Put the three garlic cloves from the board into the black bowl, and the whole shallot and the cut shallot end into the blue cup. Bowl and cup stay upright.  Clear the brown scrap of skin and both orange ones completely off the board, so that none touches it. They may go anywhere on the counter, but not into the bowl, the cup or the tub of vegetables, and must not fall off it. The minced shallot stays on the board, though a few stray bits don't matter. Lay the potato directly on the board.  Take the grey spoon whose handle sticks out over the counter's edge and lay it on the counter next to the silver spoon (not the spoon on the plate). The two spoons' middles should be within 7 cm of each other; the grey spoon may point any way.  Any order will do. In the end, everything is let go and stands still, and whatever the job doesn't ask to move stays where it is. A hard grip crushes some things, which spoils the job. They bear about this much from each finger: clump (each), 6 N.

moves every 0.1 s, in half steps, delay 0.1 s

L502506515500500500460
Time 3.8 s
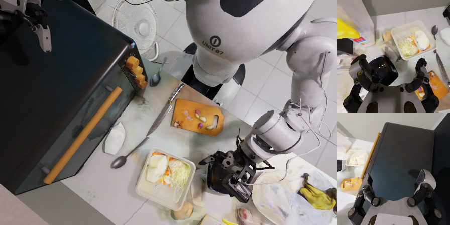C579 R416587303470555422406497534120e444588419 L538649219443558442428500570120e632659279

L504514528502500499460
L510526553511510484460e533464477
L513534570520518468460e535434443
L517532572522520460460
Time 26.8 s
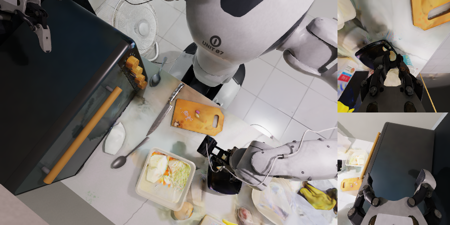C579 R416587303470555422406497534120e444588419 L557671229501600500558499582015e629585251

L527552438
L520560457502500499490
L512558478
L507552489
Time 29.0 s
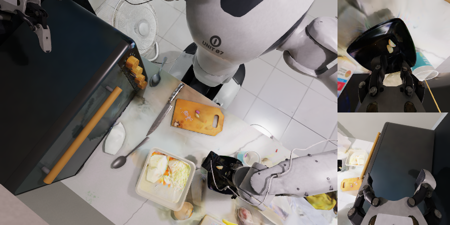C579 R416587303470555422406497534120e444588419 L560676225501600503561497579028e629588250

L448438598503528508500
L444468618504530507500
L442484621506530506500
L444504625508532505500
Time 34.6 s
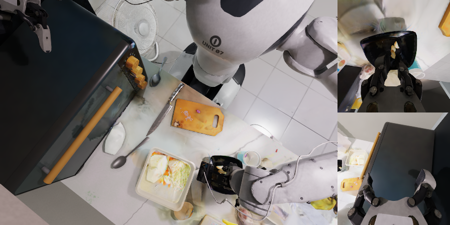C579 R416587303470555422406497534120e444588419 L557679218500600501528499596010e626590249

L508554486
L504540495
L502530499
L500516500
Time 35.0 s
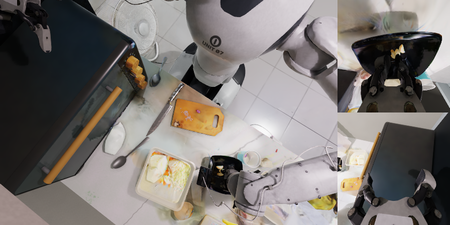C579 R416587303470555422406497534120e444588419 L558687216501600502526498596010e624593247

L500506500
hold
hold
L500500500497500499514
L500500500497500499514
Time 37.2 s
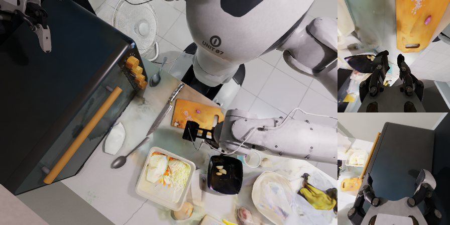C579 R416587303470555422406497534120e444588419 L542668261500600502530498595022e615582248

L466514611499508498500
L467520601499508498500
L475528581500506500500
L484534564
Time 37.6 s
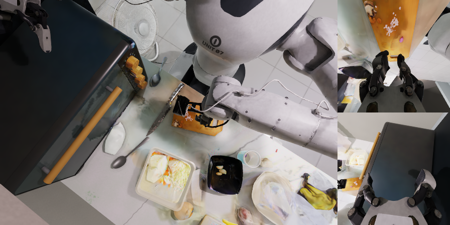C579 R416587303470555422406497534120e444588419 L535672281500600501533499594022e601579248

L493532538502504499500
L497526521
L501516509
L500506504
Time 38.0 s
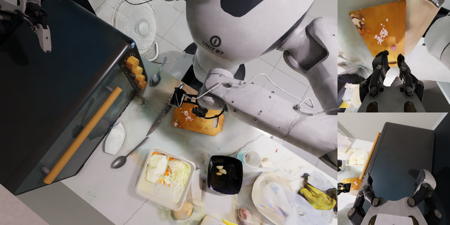C579 R416587303470555422406497534120e444588419 L534677286501600501535499594022e594581248

hold
hold
L503520501
L506536501
L510540501
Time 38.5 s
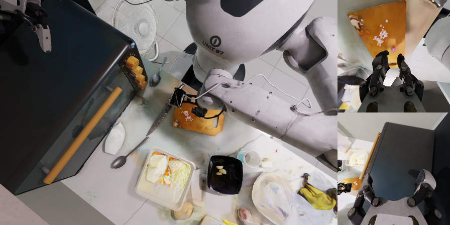C579 R416587303470555422406497534120e444588419 L535680286500600501535499594022e593582247

L508532502
L506526501
L504522502
L503516501
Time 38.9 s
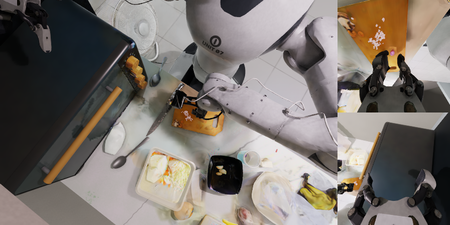C579 R416587303470555422406497534120e444588419 L536685286501600501535499594022e592585247

L503514501
L500514500
L500514500
L500514500
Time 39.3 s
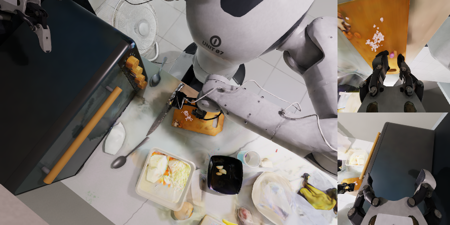C579 R416587303470555422406497534120e444588419 L536688286501600501535499594022e591586247

L501510502
L501506502
Le501510497
hold
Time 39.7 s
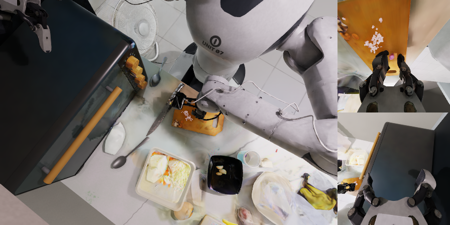C579 R416587303470555422406497534120e444588419 L536689286501600501535499594022e591587246

hold
hold
hold
L499500498500500500478
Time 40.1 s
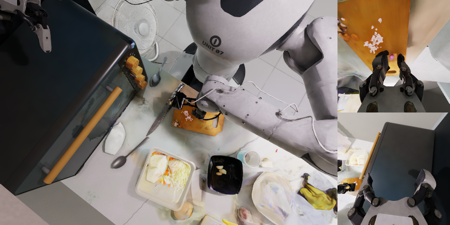C579 R416587303470555422406497534120e444588419 L536689286501600501535498594022e591588246

L500500500500500500479
L500500500500500500489
L500500500500500500491
L500500500500500500491
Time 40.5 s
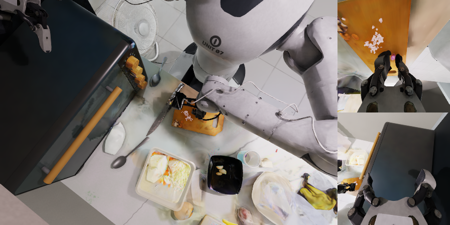C579 R416587303470555422406497534120e444588419 L536689286501600501535498594011e593587246

L500500500500500500491
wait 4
L505482497
L509464492
L533444465500504500491
L554434443
L573440421498502501491
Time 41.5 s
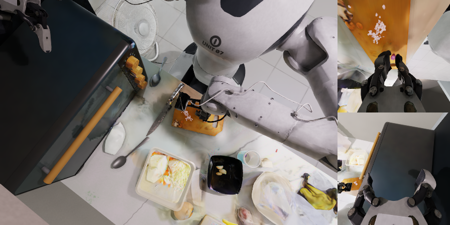C579 R416587303470555422406497534120e444588419 L542680280502600502536498593011e604585247

L581448414498504501491
L588460410e652518535
L588466407499502503491e644532545
L589472409
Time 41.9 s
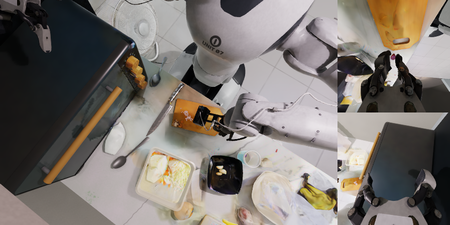C579 R416587303470555422406497534120e444588419 L560671262502600501540498592011e632585253

L588474407501502502491
L583480410
L577484416499500503491
L562490433
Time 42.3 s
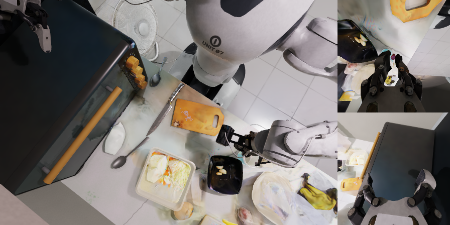C579 R416587303470555422406497534120e444588419 L577667244502600502543498590011e650593263

L550494445
L533500463500500500491
L522502475
L510502489
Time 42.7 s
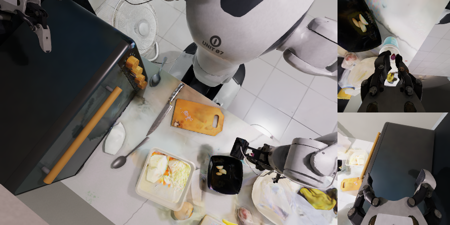C579 R416587303470555422406497534120e444588419 L585667236501600501543498590011e656598267

L502502496
hold
hold
L503512498
L506522499
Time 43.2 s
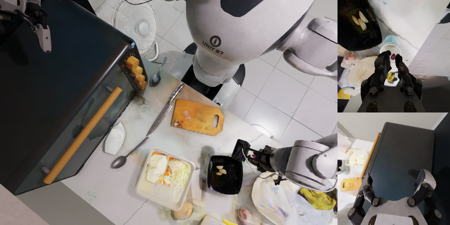C579 R416587303470555422406497534120e444588419 L585668235501600501542499591011e656598268

L507524500
L506520501
L504512500
L503510501
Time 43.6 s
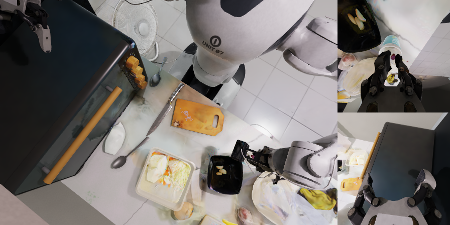C579 R416587303470555422406497534120e444588419 L586672235501600501543499591011e657599268

L500512500
L501514502
L501514502
L499512503
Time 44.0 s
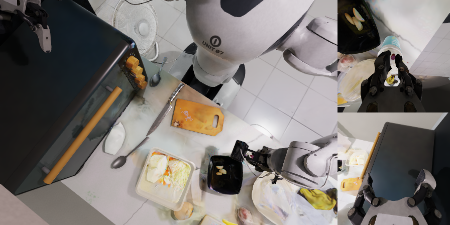C579 R416587303470555422406497534120e444588419 L586674235501600501543499590011e657599268

L499506503
L500502500
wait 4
L498500501500502500514
L500500500500500500507
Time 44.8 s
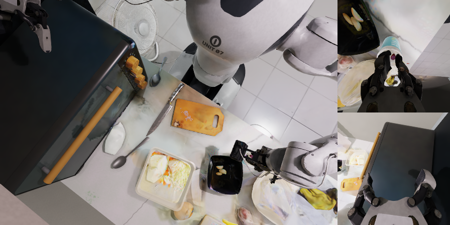C579 R416587303470555422406497534120e444588419 L586675235501600501543498590012e657599268

L500500500500500500505
hold
hold
hold
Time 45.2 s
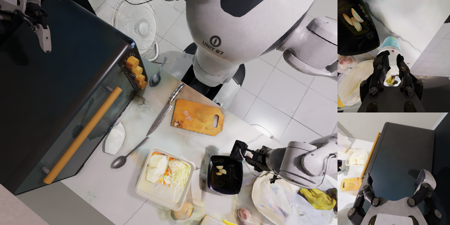C579 R416587303470555422406497534120e444588419 L586675235501600501543498590018e657599268

L500488500
L500476500
L478464507498494501500
L457458518498490501500
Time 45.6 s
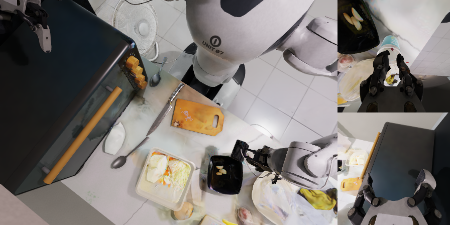C579 R416587303470555422406497534120e444588419 L585671236501600502540497592018e655597266

L428468531498472501500
L410480537497454499500
L404492543499450498500
L405498545499450498500
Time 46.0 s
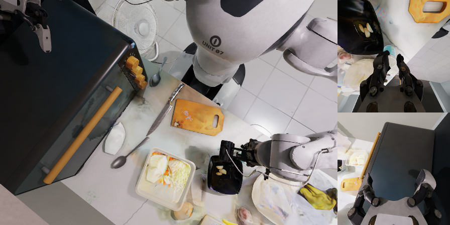C579 R416587303470555422406497534120e444588419 L569667243501600502511498599018e644589259

L407504544499448498500
L406506542498448501500
L406510542500450500500
L404510543500450500500e391478474
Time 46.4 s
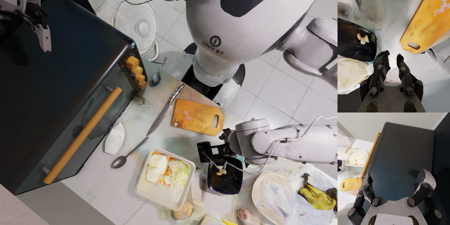C579 R416587303470555422406497534120e444588419 L551668253500600502472498596018e625582251

L403512542499448498500e389492477
L405514541499448498500
L404518546500448500500
L404520546500448500500
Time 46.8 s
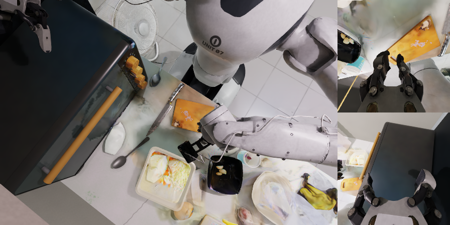C579 R416587303470555422406497534120e444588419 L532671261500600501436499577018e604580248

L410520545500452500500
L419520529496454500500e382422553
L432516516493458500500e401440553
L439518512493462500500e414466544
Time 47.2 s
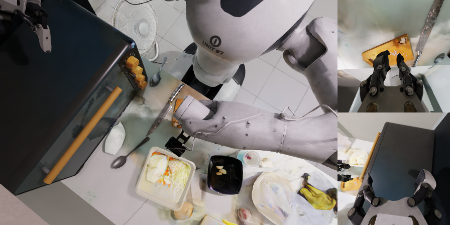C579 R416587303470555422406497534120e444588419 L517675271499600504415497553018e585576252

L461516506494478499500
L479512501497488499500
L491506501500494500500
L497502502e489486512
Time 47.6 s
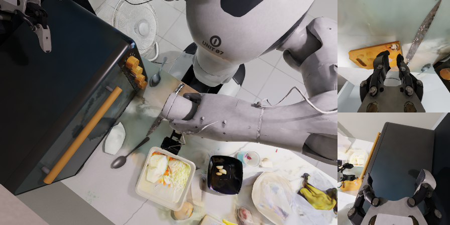C579 R416587303470555422406497534120e444588419 L511677272499600501410499543018e576573256

Le491484513
L500498496
hold
hold
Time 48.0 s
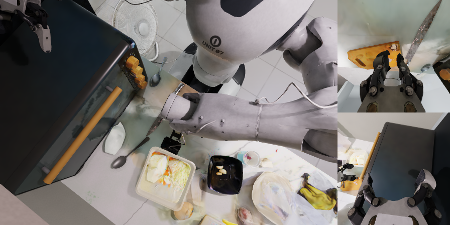C579 R416587303470555422406497534120e444588419 L511678272499600501410498543018e575572257

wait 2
L502506499500500500533
L503514498500500500533
L503528498500500500523e481492514
L504538500500500500506e472490520
